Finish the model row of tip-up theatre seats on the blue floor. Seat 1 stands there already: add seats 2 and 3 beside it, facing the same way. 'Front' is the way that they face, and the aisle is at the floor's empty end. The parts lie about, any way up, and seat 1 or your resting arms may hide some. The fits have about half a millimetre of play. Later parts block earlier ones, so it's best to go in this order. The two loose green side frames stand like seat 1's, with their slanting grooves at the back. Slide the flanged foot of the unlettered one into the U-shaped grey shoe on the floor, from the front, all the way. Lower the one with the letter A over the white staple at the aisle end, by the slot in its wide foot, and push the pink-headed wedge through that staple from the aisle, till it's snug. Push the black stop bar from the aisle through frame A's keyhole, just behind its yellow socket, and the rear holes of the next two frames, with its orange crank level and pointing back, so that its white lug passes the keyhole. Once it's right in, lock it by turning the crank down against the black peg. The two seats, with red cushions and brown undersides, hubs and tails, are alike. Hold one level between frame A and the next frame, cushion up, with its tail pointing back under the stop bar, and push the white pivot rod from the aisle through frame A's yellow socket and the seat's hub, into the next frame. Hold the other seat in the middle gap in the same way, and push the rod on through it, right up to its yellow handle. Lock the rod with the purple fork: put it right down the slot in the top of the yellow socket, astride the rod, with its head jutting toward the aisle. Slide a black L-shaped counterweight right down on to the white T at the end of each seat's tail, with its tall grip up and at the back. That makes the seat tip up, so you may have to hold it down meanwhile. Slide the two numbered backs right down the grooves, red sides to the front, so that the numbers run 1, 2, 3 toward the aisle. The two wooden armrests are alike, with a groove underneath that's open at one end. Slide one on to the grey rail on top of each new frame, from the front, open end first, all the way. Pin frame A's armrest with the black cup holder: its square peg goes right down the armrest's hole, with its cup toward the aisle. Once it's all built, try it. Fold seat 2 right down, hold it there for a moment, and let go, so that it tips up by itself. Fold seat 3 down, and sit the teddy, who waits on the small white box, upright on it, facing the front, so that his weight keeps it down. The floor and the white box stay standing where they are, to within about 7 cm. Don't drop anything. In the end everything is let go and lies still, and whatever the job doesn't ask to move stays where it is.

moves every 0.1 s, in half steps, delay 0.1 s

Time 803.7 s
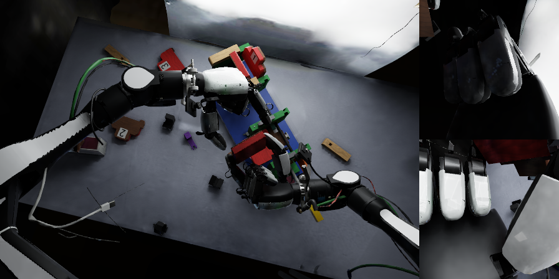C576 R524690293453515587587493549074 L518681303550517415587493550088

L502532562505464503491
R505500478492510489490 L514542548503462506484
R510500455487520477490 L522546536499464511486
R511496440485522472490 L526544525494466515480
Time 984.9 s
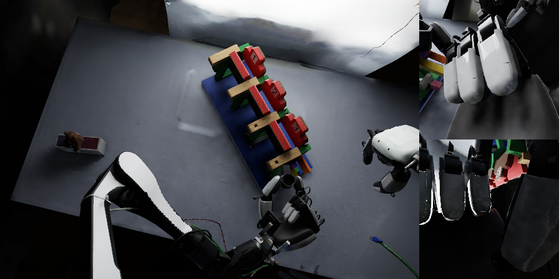C576 R595695281445578471515475404045 L544694277494525597599515502029

L505492516510464485490
L502494517511464488490
L500494518513464489490
L498494517514464489490
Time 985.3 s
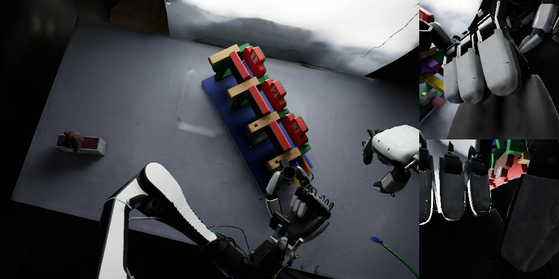C576 R595695281445578471515475404045 L544692280473520594596505527029

L500498509510478494490
L503506504505490498490
L502512501503494499490
L498516504501494498490
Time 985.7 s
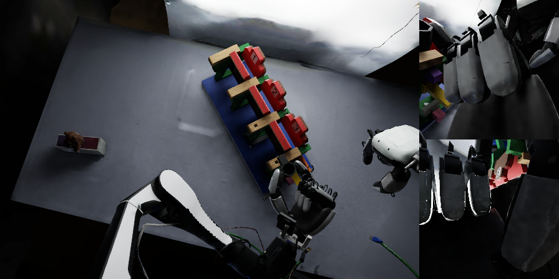C576 R595695281445578471515475404045 L544692282461516591592500540029

L497516501503494499490
L497516501
L500510500
L500504500
